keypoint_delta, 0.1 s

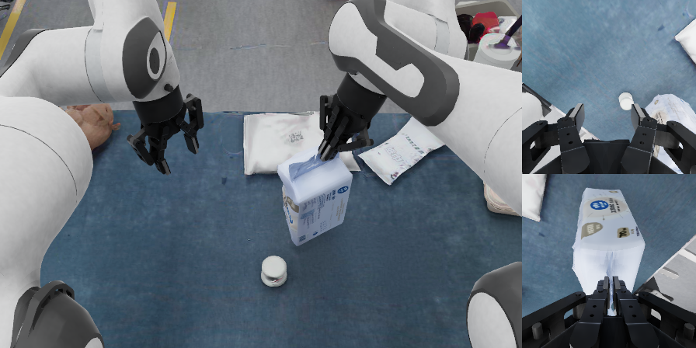R 117 731 540, -35 91 -23, 48 -3 -87, 4. L -143 730 527, 14 98 -16, 69 2 72, 55. Camera 1068, 0 83 56, 100 0 0

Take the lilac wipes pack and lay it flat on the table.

R469501460493499529479501533 L498475507518492485546486474
